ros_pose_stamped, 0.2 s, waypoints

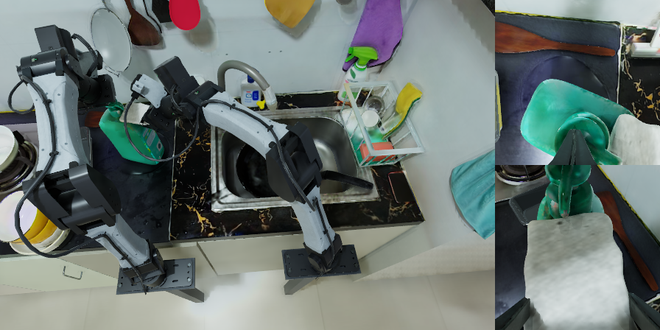R 381 214 410, 30 76 -58, 93 -36 0, 60. L 409 316 451, 51 1 -86, 10 -99 5, 0. Camera -139 -17 1021, 49 -3 -87, -8 -100 -1
right_pose: {position: {x: 0.3806, y: 0.2139, z: 0.4100}, orientation: {x: -0.733, y: -0.503, z: -0.378, w: 0.258}}
right_gripper: {position: 0.0604}
left_pose: {position: {x: 0.4091, y: 0.3158, z: 0.4510}, orientation: {x: 0.963, y: 0.055, z: 0.262, w: 0.009}}
left_gripper: {position: 0.0000}

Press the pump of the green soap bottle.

right_pose: {position: {x: 0.3794, y: 0.2113, z: 0.4111}, orientation: {x: -0.733, y: -0.503, z: -0.378, w: 0.258}}
right_gripper: {position: 0.0212}
left_pose: {position: {x: 0.4080, y: 0.3135, z: 0.4671}, orientation: {x: 0.967, y: 0.055, z: 0.247, w: 0.014}}
